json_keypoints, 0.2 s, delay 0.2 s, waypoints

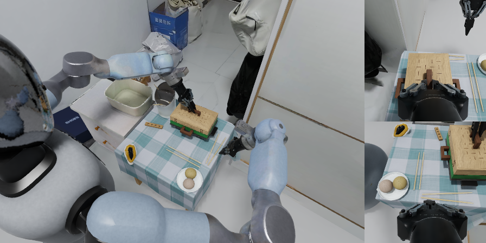R 511 -259 113, -4 50 -87, 100 8 0, 1. L 652 -46 139, 3 -57 -82, -100 -6 0, 14. Camera -26 -387 1001, 53 33 -78, 52 -86 0
{"right": {"points": [515.3, -319.3, 217.3, 500.6, -260.2, 113.3, 521.4, -258.6, 113.4]}, "left": {"points": [647.9, 22.2, 238.1, 635.1, -47.0, 139.4, 668.8, -44.9, 139.4]}}

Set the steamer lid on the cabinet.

{"right": {"points": [515.0, -318.9, 217.1, 499.8, -259.9, 113.1, 521.7, -258.2, 113.2]}, "left": {"points": [643.5, 26.7, 262.9, 637.7, -43.2, 165.1, 657.6, -41.9, 165.0]}}
